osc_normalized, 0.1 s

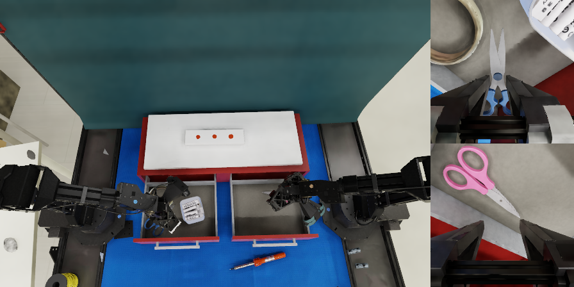R 67 -203 62, 19 17 -97, -66 75 0, 41. L -12 219 67, 0 3 -100, -65 -76 -2, 17. Camera -158 30 1012, 41 0 -91, -2 -100 0

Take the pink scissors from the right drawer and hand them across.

[0.000, 0.000, -0.016, -0.003, 0.000, 0.010, -0.31, 0.003, -0.003, -0.011, -0.024, 0.012, 0.000, 0.91]
